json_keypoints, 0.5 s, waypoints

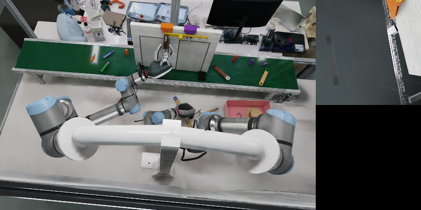R 434 -140 11, 23 13 -97, 49 -87 0, 30, tips -35 106 201, -34 152 201, -24 122 123, -46 121 109, -64 115 91. L 652 39 538, 81 -3 59, -2 -100 -2, 40, tips 40 103 198, 36 157 200, 26 121 119, 47 120 105, 66 113 87. Camera -203 24 1623, 40 3 -92, 8 -100 0
{"right": {"points": [407.2, -154.8, 126.8, 422.1, -118.0, 10.9, 446.6, -161.2, 11.0], "thumb": [-35.4, 105.9, 200.8], "index": [-33.8, 151.7, 201.4], "middle": [-24.3, 121.6, 123.1], "ring": [-45.5, 121.0, 108.8], "little": [-63.9, 115.1, 90.6]}, "left": {"points": [554.7, 42.9, 467.3, 650.9, 9.3, 537.4, 652.1, 69.1, 538.8], "thumb": [39.6, 102.9, 197.9], "index": [35.7, 157.0, 199.6], "middle": [26.1, 121.0, 119.4], "ring": [47.4, 119.9, 105.2], "little": [65.7, 113.3, 87.2]}}

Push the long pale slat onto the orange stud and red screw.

{"right": {"points": [407.5, -153.4, 125.6, 429.8, -128.7, 9.9, 439.7, -146.1, 9.8], "thumb": [-35.7, 108.2, 199.7], "index": [-34.0, 149.2, 200.2], "little": [-64.0, 115.0, 90.7]}, "left": {"points": [554.7, 42.8, 467.4, 650.8, 5.4, 537.3, 652.2, 73.0, 539.0], "thumb": [39.6, 103.3, 197.8], "index": [35.7, 156.4, 199.4]}}
